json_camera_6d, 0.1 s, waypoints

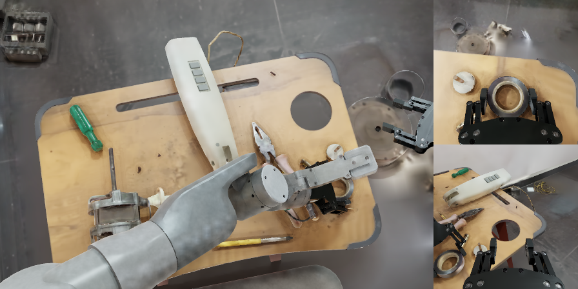R 309 -47 931, -86 -35 36, 46 -85 26, 41. L 218 77 990, 64 2 77, 31 91 -28, 57. Camera 991, 0 -29 -96
{"right": {"position": [0.309, -0.047, 0.931], "rotation": [-0.215, -0.394, -0.894, 0.456, -0.850, 0.265], "gripper": 0.041}, "left": {"position": [0.218, 0.077, 0.990], "rotation": [0.704, -0.411, -0.579, 0.305, 0.912, -0.276], "gripper": 0.057}}

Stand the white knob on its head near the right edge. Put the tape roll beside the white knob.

{"right": {"position": [0.309, -0.050, 0.929], "rotation": [-0.213, -0.395, -0.894, 0.462, -0.847, 0.264], "gripper": 0.044}, "left": {"position": [0.218, 0.079, 0.991], "rotation": [0.708, -0.411, -0.574, 0.305, 0.911, -0.276], "gripper": 0.069}}
